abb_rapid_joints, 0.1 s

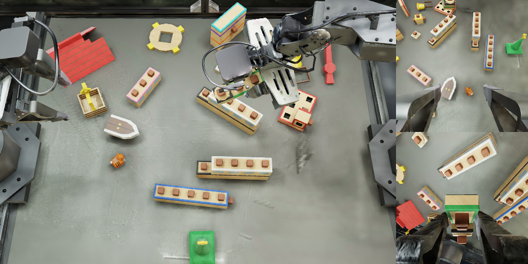R joints -12 -6 16 -2 56 -33, 93 -74 207, 9 39 -91, -91 -34 -24, 31. L joints 7 -54 44 -2 58 7, 29 238 268, 3 -68 -73, -100 -5 0, 54. Camera -267 12 839, 38 0 -92, 1 -100 0
T_ROB_R: MoveAbsJ [-12.2,-6.0,16.3,-2.5,56.1,-33.4], vmax, fine, tool0;
T_ROB_R: g_MoveTo 31.1;
T_ROB_L: MoveAbsJ [6.6,-54.1,44.4,-1.7,58.0,6.9], vmax, fine, tool0;
T_ROB_L: g_MoveTo 54.4;

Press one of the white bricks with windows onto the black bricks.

T_ROB_R: MoveAbsJ [-13.4,-6.7,16.6,0.6,56.4,-38.0], vmax, fine, tool0;
T_ROB_R: g_MoveTo 0.0;
T_ROB_L: MoveAbsJ [10.0,-51.2,43.6,-2.1,56.3,11.5], vmax, fine, tool0;
